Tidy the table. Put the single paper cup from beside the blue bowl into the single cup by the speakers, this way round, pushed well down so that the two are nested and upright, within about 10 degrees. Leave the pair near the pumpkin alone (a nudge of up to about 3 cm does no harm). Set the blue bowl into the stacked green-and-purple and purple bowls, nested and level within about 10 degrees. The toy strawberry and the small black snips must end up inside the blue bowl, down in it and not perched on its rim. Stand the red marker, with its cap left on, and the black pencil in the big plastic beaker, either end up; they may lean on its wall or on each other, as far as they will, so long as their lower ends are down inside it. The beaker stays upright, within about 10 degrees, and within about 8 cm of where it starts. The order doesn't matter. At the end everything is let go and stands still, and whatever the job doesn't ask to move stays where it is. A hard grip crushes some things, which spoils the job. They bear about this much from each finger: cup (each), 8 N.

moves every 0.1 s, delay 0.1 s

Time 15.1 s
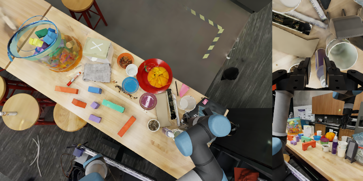C583 R569709233492599490550495413019

R502500503500498500500
R508502513499493501500
R515507528498486502500
R521513544497479503500
R522522557496473504500
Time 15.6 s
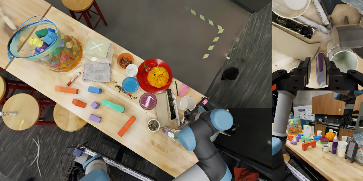C583 R572710239492599487559495420019

R522530568496469505500
R518539576495466506500
R512547580495464507500
R504554580494463507500
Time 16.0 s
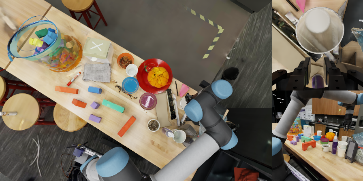C583 R580721264492598479586496448019

R496559577494464507500
R489560570494467507500
R485558560495470507500
R483551548496475506500
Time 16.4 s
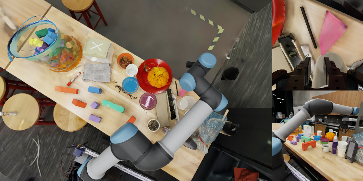C583 R579741291495595470599502490019

R484542535497480504500
R488527521497488503500
R494514509498494501500
R498505503
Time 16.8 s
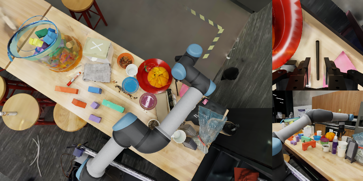C583 R574754302498594465599507512019

R499503500
hold
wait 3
R501511499
R502532497
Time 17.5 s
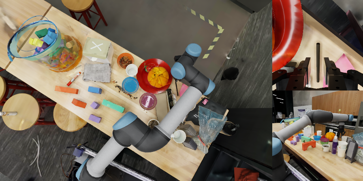C583 R574755303498594465599507513019

R502541496
R501528496
R501510498
R501502498
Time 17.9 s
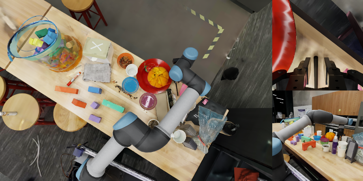C583 R574765302498594465599507513019

hold
R501501499
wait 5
R500501499500500501481
R500501499500500501481
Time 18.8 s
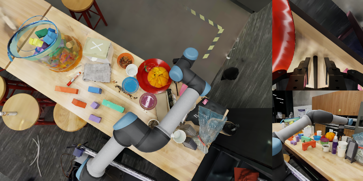C583 R574765302498594465599507513018

R500501500500500500483
hold
R499500501
hold
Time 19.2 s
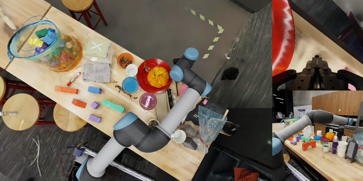C583 R574765302498594465599507513001

hold
hold
hold
hold
